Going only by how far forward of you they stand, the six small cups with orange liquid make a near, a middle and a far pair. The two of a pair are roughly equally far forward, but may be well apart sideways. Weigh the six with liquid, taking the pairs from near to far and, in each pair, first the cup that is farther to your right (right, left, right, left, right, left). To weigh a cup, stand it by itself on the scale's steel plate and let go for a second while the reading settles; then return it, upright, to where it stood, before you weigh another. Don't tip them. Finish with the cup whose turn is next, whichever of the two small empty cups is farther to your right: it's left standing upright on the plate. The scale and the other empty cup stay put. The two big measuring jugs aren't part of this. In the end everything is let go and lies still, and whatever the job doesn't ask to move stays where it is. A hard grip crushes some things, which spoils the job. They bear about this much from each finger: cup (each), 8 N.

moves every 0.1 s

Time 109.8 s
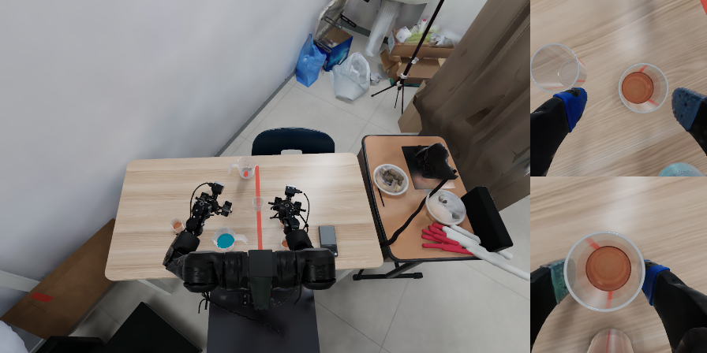C560 R537809389514582556597499478050e542749310 L461795384523582553592500462070e436742304

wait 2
R502496498
R504491496
R515487489
R526486481e527505476
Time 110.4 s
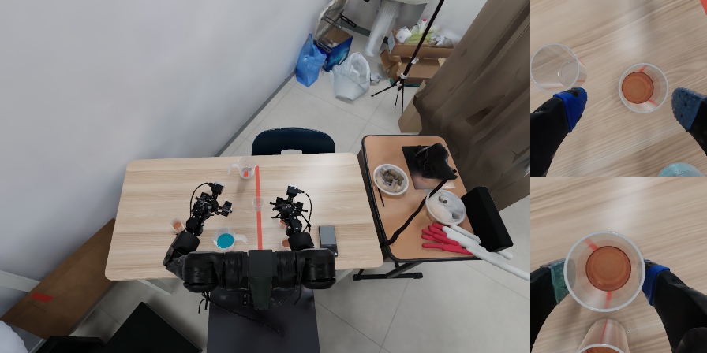C560 R539805387512582555597500478050e545750307 L461795384523582553592500462070e436742304

R522491483e523503480
R520494483
R520494480
R529495475
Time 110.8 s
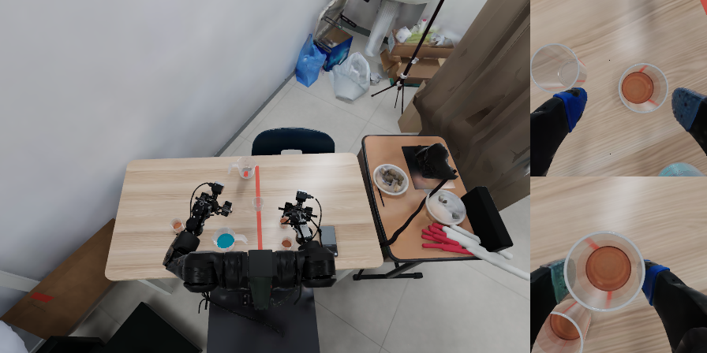C560 R549803379513582556597500478050e554750298 L461795384523582553592500462070e436742304

R531495475
R529496476
R529497475
R530497476
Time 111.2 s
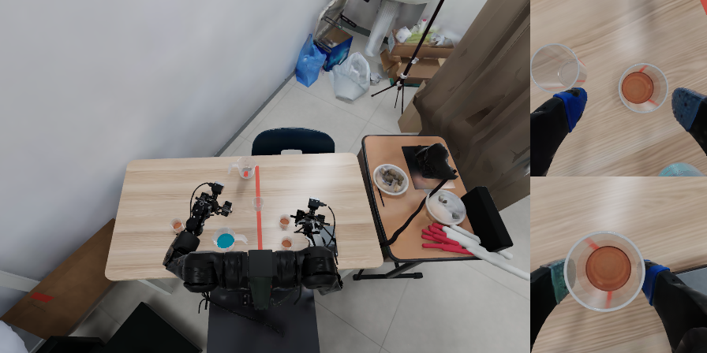C560 R560802370513582555597500478050e561749288 L461795384523582553592500462070e436742304

R530497476
R530497476
R527499477
R523500481e505493482
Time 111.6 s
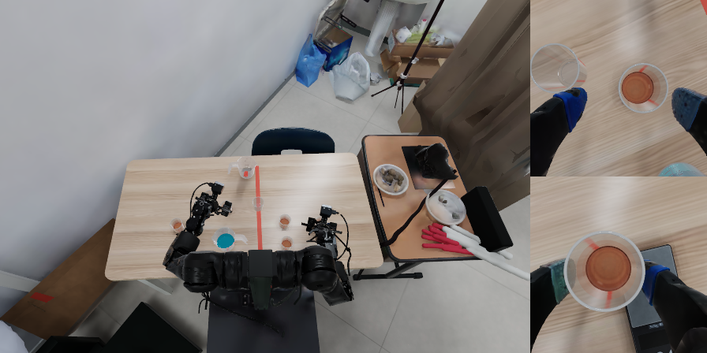C560 R571801361513582555597500478050e567745280 L461795384523582553592500462070e436742304

R519501484
R516500488
R512500490
R509502493
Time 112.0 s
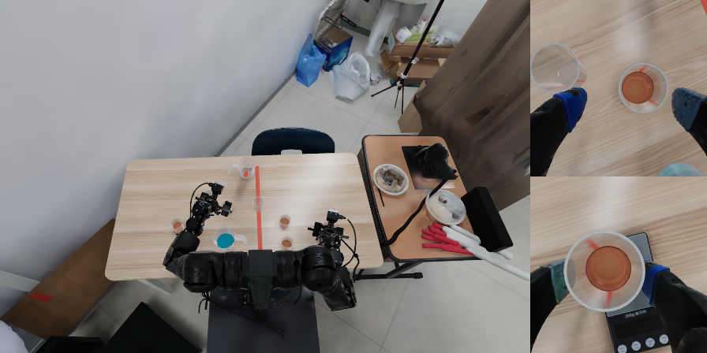C560 R577802357513582556597500478050e568744276 L461795384523582553592500462070e436742304

R507505494
R505506495
R506507494
R506506495
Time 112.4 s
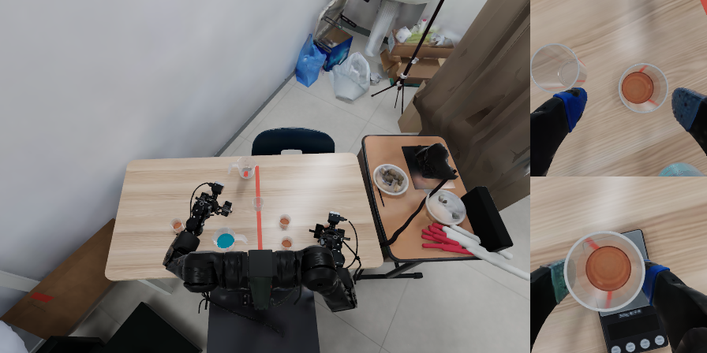C560 R578803356513582556598500478050e568743275 L461795384523582553592500462070e436742304

R506506494
R505505495
R504503497
R503501498
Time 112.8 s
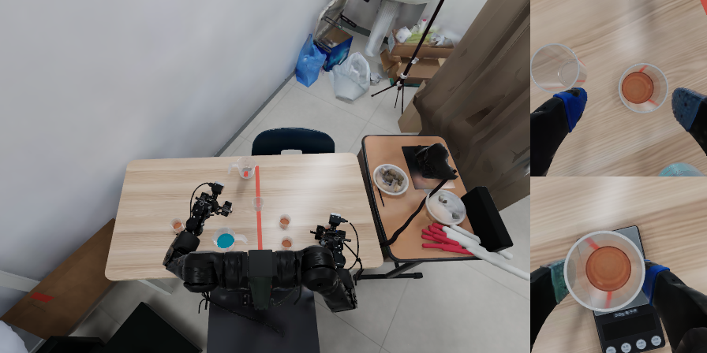C560 R579805355513582556598500478050e568743275 L461795384523582553592500462070e436742304

R502501498
R502501498
R502501498
R502501498
R501501499
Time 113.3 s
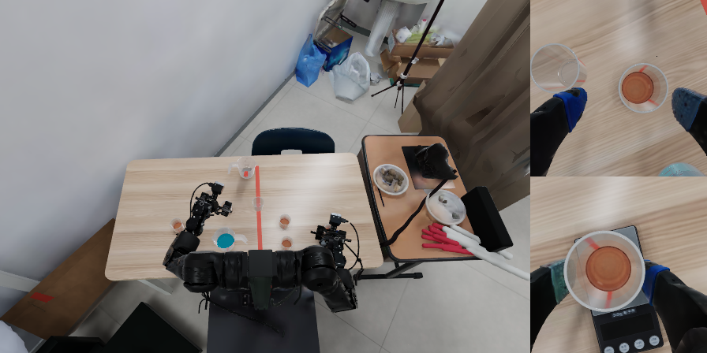C560 R580805355513582556598500478050e568743275 L461795384523582553592500462070e436742304

hold
hold
R500501499500500500523
R500501499500500500523
R499500500500500500514
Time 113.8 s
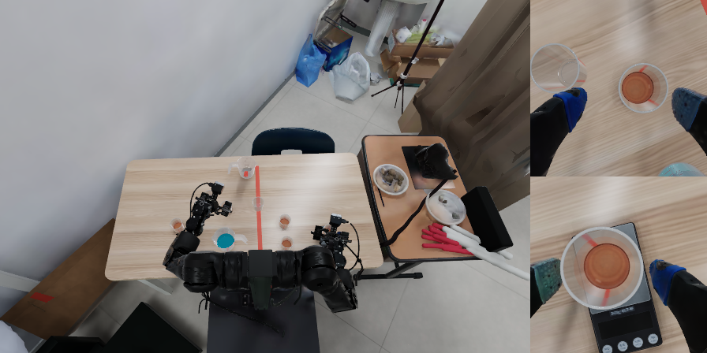C560 R580805354513582556597499478071e568743275 L461795384523582553592500462070e436742304

hold
hold
R499499502
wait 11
R500500500500500500476
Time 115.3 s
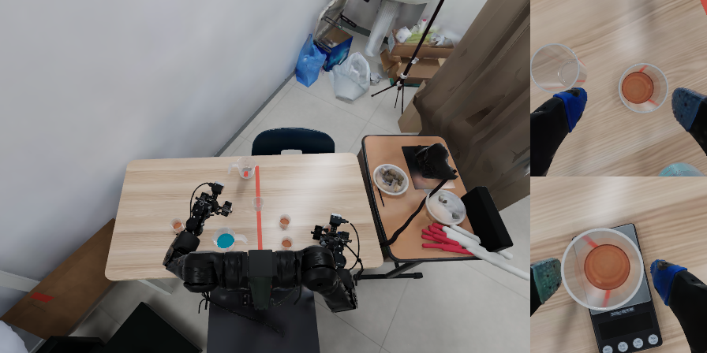C560 R580805354513582556597499478067e568743275 L461795384523582553592500462070e436742304

R500500500500500500476
R500500500500500500485
hold
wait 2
R498495501
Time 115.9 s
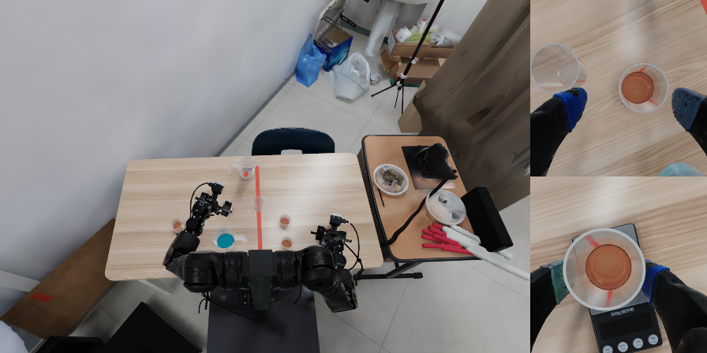C560 R580805354513582555597499477049e568743275 L461795384523582553592500462070e436742304

R496490504
R485489513
R477490520
R479492518
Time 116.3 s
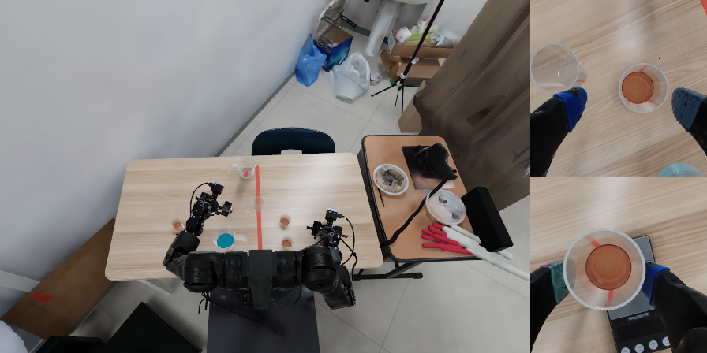C560 R575801359514582555597499477049e567745278 L461795384523582553592500462070e436742304

R478497518
R475500520
R468500525
R470502523
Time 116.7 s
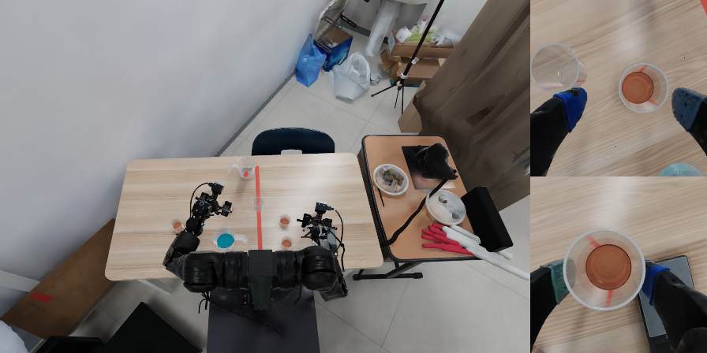C560 R564801367514582556597499477049e563748285 L461795384523582553592500462070e436742304

R471504523
R471504523
R471504523
R471505523
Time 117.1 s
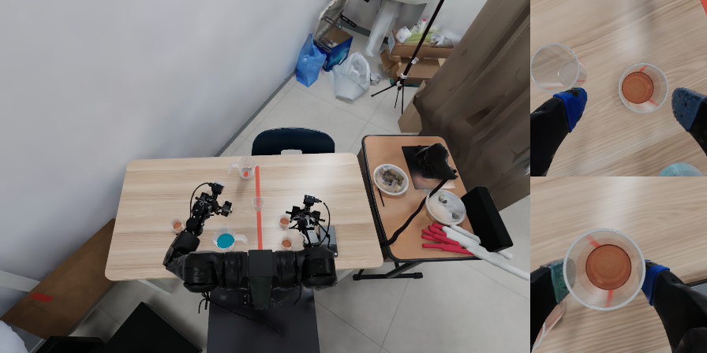C560 R553802376514582556597499477049e556750294 L461795384523582553592500462070e436742304

R471506522
R473507521
R477507518
R481507515
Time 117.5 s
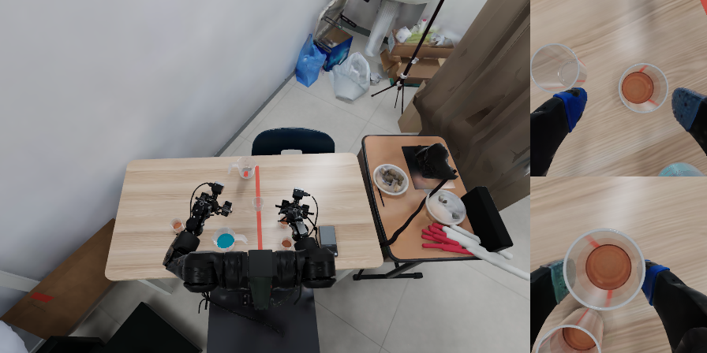C560 R543804384513582556597500477049e549750303 L461795384523582553592500462070e436742304

R486506511
R489504508
R492506506
R494507505
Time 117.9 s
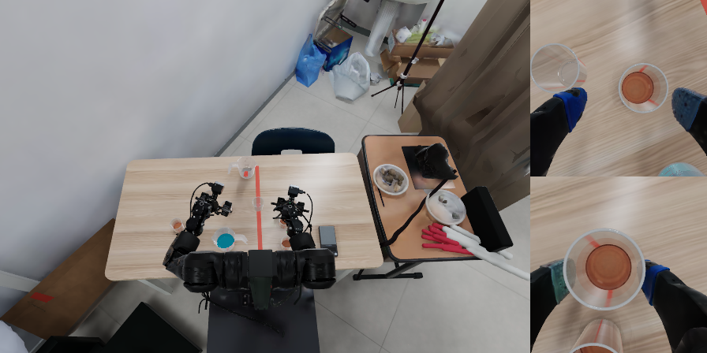C560 R539806388514582556597499477049e545750307 L461795384523582553592500462070e436742304

R495507503
R495507503
R495506503
R494507503
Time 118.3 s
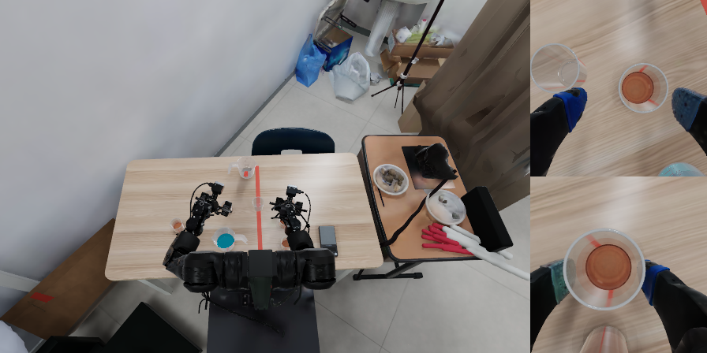C560 R538808389514582556597499477049e543749309 L461795384523582553592500462070e436742304

R495506502
R497503501
hold
hold
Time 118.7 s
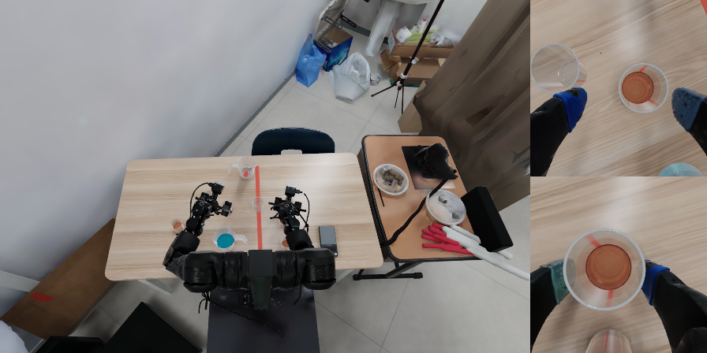C560 R537809389514582556597499478049e542749311 L461795384523582553592500462070e436742304

hold
hold
R499500500500500501522 L504504500
R499500500500500500522 L509507500
R499494499500500500513 L514514499
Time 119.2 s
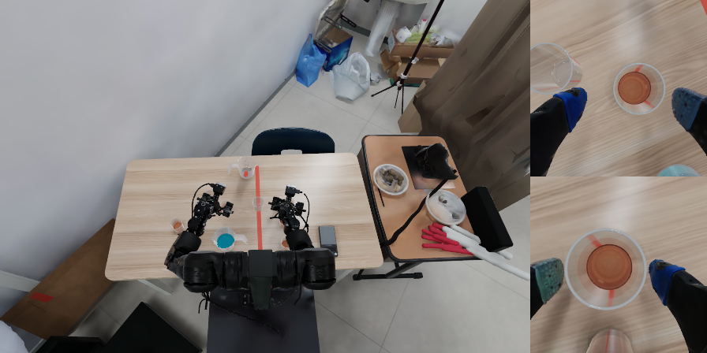C560 R536809389513582555597500477070e542749310 L463797384523582553592500461070e437743305

R500489498 L515519500
R500476496501498499500 L509514499
R501469492 L503505499
R500474495501498499500
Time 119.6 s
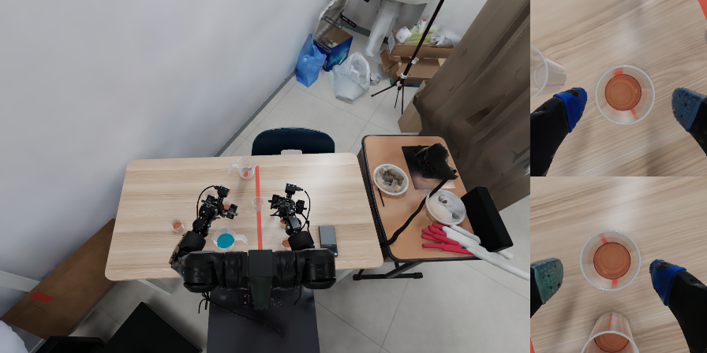C560 R536800388512582556598500479070e545750307 L466801384523582552592499461070e440744305

R499475494501496500500
R501476488500494499500 L499499501
R504482482501491499500
R505491477500489499500
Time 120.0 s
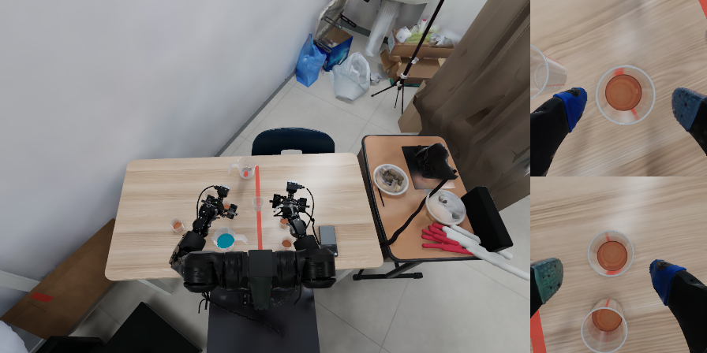C560 R537791384507581558599500488070e551750303 L466801384523582552592499461070e440744305

R504496472498489499500
R501492477499489500500
R499492481500491500500
R500494484500493500500
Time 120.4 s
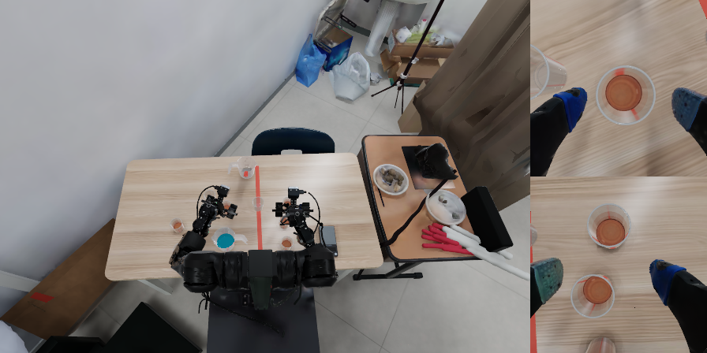C560 R537788376499582558600500502070e558750296 L466801384523582553592499461070e440744305

R500497488499495500500
R501497491500496499500
R500497491500496500500
R500498490499496500500
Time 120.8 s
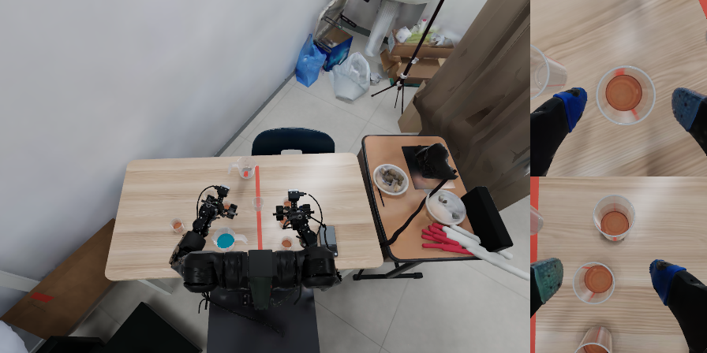C560 R537787373496582558600500508070e560749293 L466801384523582553592499461070e440744305

R501497491499497500500
R500497491499497500500
R500498491499497499500
R501499493
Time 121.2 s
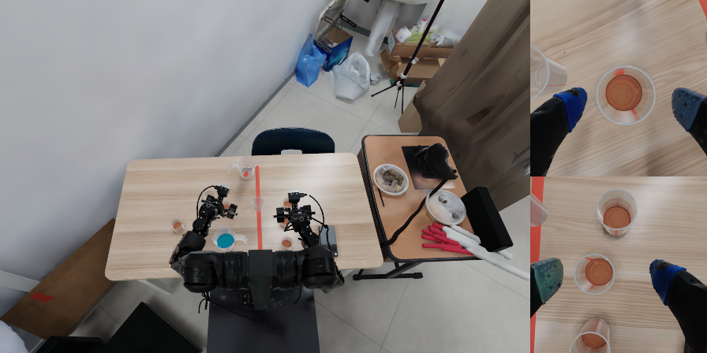C560 R537785371494582557599499511070e562748292 L466801384523582553592499461070e440744305

R501501496
R501502497
R501502497
R501502497
R501502497
R500501498
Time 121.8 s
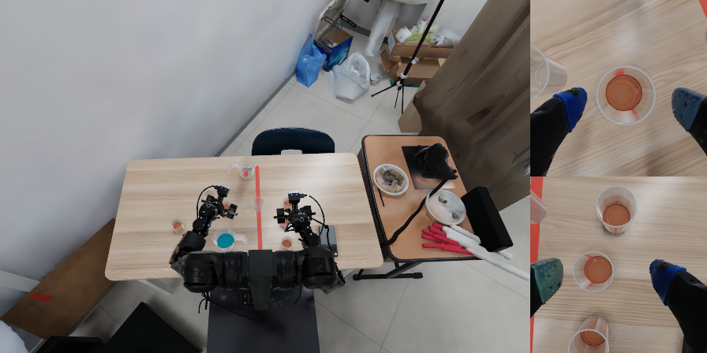C560 R537786370494582557599499512070e563748291 L466801384523582553592499461070e440744306

hold
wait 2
L499508501
L499516501
L499521499
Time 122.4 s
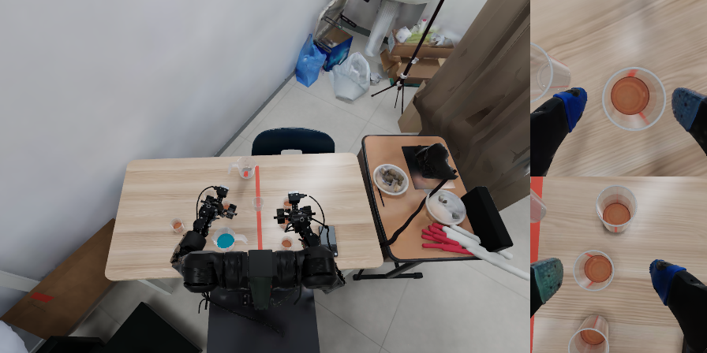C560 R537786370494582557599499512070e563748291 L465804385522581554593500462070e441744306

L502521497
L501515498499500500488
L502511498499501500488
L502505499499501500483
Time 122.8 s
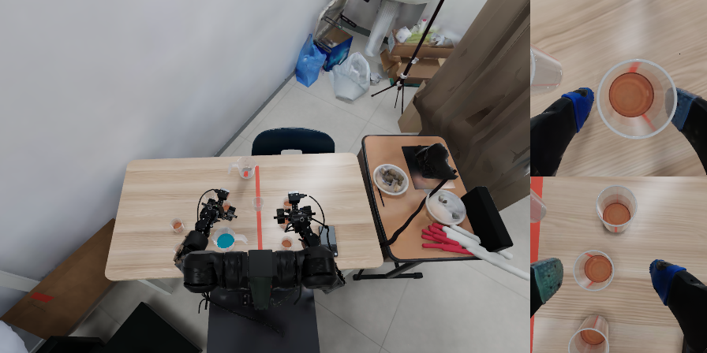C560 R537786370494582557599499512070e563748291 L465810385521582553593500462056e443745308

L502502499499501500488
L502501499500500499494
L502501499
L502501499
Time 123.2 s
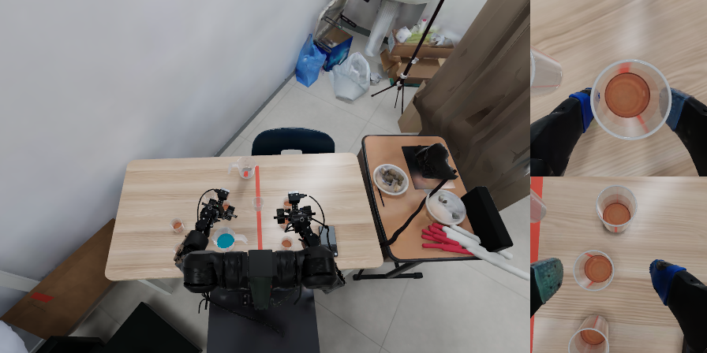C560 R537786370494582557599499512070e563748291 L465810385522582553593500462049e443745308

L502501499
L503496498
L505491497
L515488492
L523486489
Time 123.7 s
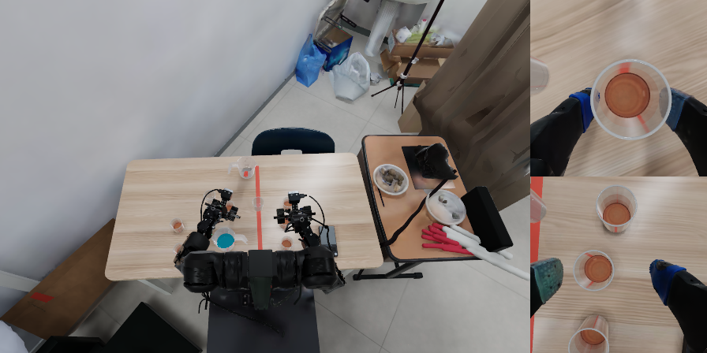C560 R537786370494582557599499512070e563748291 L470807382522582552592500461049e443746306

L531490486
L534493486
L535497485
L535499485
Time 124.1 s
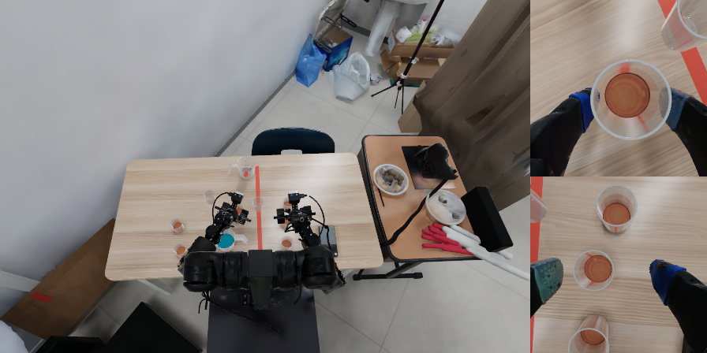C560 R537786370494582557599499512070e563748291 L482805378522582553592500462049e446748302

L534500485
L534500485
L531502486
L525503489
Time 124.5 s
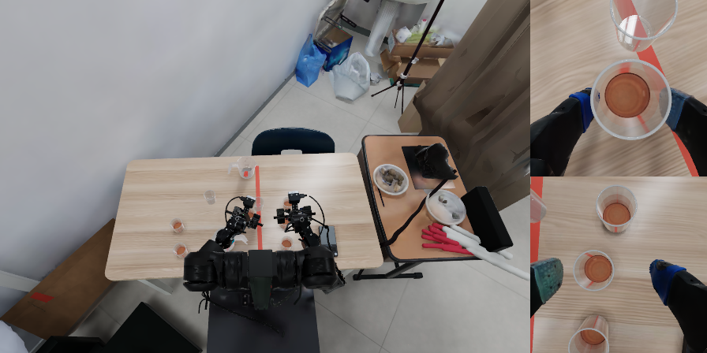C560 R537786370494582557599499512070e563748291 L494805373522582553592500462049e452750301

L521504490
L516504492
L511503494
L507505496
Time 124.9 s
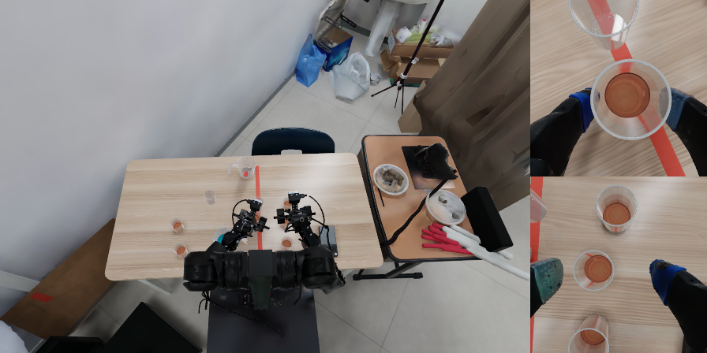C560 R537786370494582557599499512070e563748291 L500806371523582553592499461049e455751300

L505506497
L504508496
L504507496
L503507496
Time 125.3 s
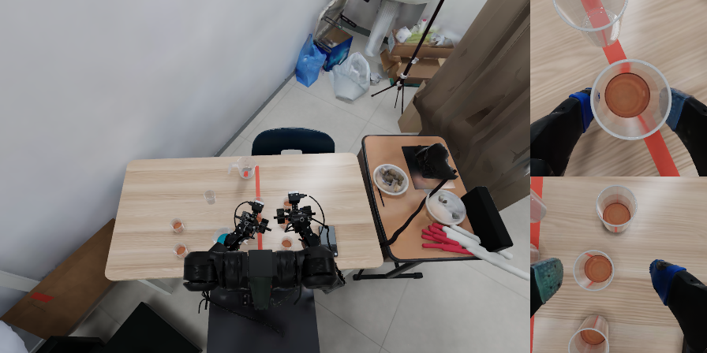C560 R537786370494582557599499512070e563748291 L502809369523582553592499461049e457752300

L504507497
L502505498
L501502499
L500502499
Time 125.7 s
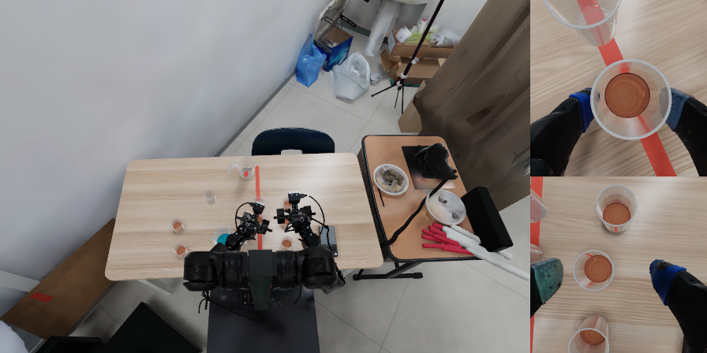C560 R537786370494582557599499512070e563748291 L503810369523581553592499461050e458752300

L500502498
L500501498
hold
L500501499
L499501499
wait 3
L500501499499500500521
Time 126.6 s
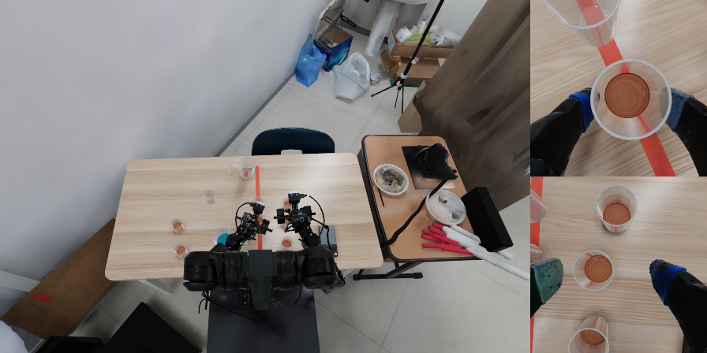C560 R537786370494582557599499512070e563748291 L503810369523582553592500461054e458752300

L500500499499500500521
L499494498501500500512
L497489496
L493479490
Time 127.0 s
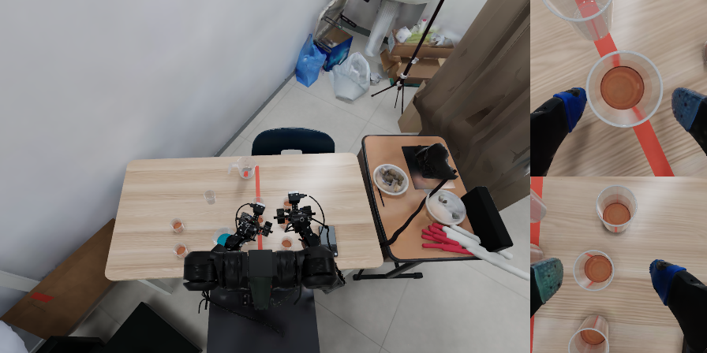C560 R537786370494582557599499512070e563748291 L503808367523582552592499461070e456752298

L489472486
L492474488
L491474488
L487472485
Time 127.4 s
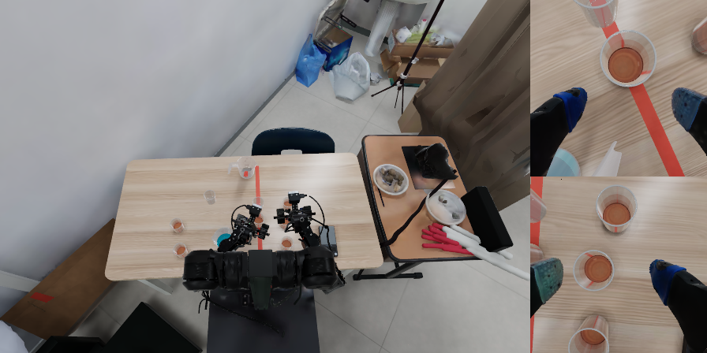C560 R537786370494582557599499512070e563748291 L499798360523582552592499461070e449751293

L484469484
L491479491
L489479493
L484475488
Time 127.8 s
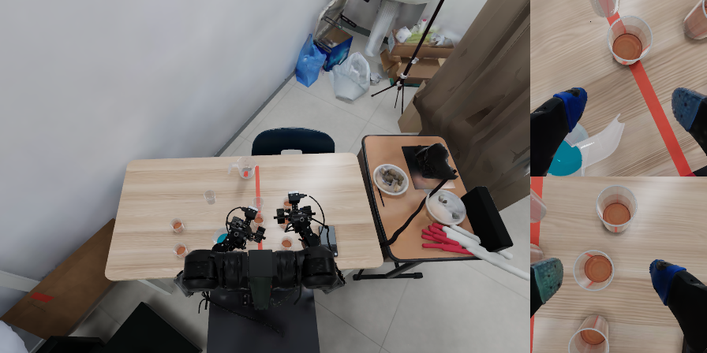C560 R537786370494582557599499512070e563748291 L495789354523582552592499460070e443749289

L482472488
R495502500500498500500 L483476493
R489503500500496500500 L483479498501499499500
R477507500500493500500 L476489510
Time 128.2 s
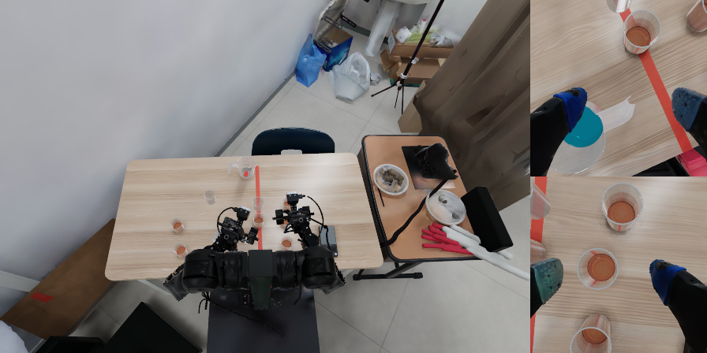C560 R534787369492582556599499515070e562748291 L488781351523582552592498461070e436745286

R468511500501491501500 L472498520501499500500e490494500
R473508501501493501500 L476502519e495497501
R474508500500493500500 L478505520
R470509502500491500500 L477508523
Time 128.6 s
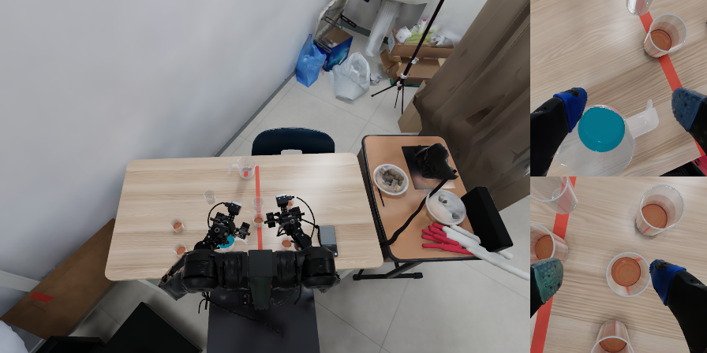C560 R523790369486582555597499526070e558750293 L479783357524582551592498461070e434744287

R463511501500489500500 L470508529
R466511501501490500500 L475506525501500501500
R469510501500491500500 L481505518
R475509501500493500500 L487503514
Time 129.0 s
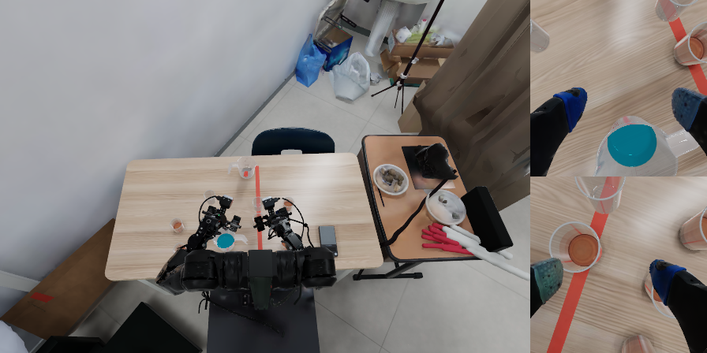C560 R511795368479582553592500538070e553751296 L471786365523583552592499461070e432742290

R480507503501495500500 L489502511
R486505502500496500500 L492500509
R489505502500497500500 L495498506
R491505503 L498497504
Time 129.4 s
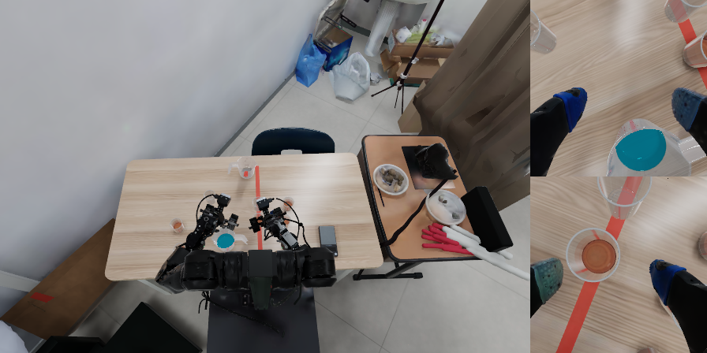C560 R506797368476582552591500542070e550751297 L469787366523583551592499461070e432742291

R491505502501498500500 L498497503
R492504503 L498497503
R493504503500498500500e501499509 L498497504
R492504503e501498510 L499498503
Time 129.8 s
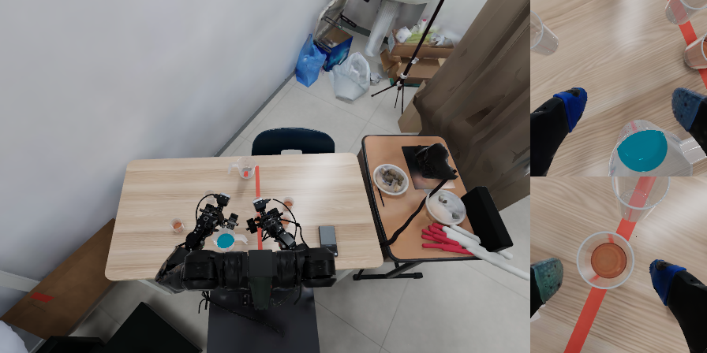C560 R502799368474582551589500545070e549751299 L469787367523582552592499461070e431742291

R494504503501498499500
R497503502
R498501502
R499499503
